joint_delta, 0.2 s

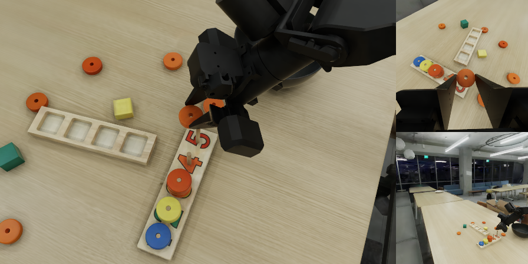R joints -23 112 85 -26 -25 -29, 486 -129 91, 67 17 -72, 24 -97 0, 32. Camera 456 129 549, 4 -44 -89, -100 -9 -1

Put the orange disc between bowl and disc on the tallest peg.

R501490488502501501494
